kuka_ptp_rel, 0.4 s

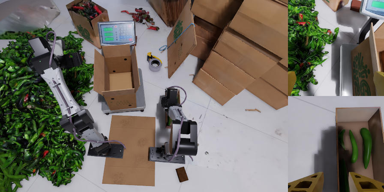R joints 2 84 36 -7 2 0, 340 -178 141, 58 -1 -81, 1 -100 2, 28. L joints 36 100 124 -75 22 12, 370 373 455, 70 4 -71, 21 -97 15, 94. Camera -116 -36 1073, 46 2 -89, 8 -100 2

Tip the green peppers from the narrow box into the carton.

R: PTP_REL {A1 -0.70, A2 1.78, A3 -1.76, A4 3.65, A5 -0.37, A6 -0.49}
R: GRIP(28.4)
L: PTP_REL {A1 0.61, A2 -0.06, A3 -0.02, A4 0.25, A5 0.62, A6 0.22}
